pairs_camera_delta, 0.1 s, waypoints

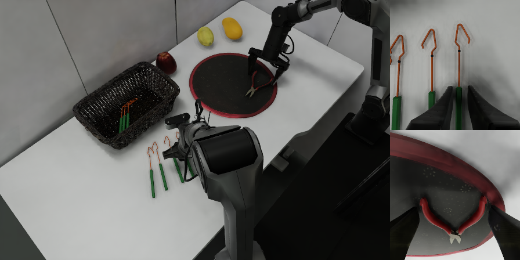R 235 -187 1103, -19 76 63, 82 47 -32, 87. L -28 68 939, -11 26 96, 94 -28 18, 17. Camera 839, 1 -55 -84

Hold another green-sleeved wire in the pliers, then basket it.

R: position x=+0 y=+0 z=+0 rotation rx=-0.2 ry=+0.1 rz=+0.4 grip=+1 | L: position x=+0 y=+1 z=+1 rotation rx=-0.2 ry=+0.1 rz=-0.1 grip=-1
